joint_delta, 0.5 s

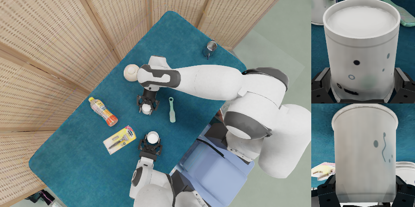R joints 8 41 0 -102 55 108 -8, 539 1 62, -35 74 -57, -90 -43 -1, 53. L joints -20 23 17 -152 -116 119 126, 402 94 15, 37 -76 -53, -90 -43 -1, 73. Camera 440 24 938, 10 -11 -99, -75 -66 0

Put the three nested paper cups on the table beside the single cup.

R500501500500500496500501 L496499500499498502499501
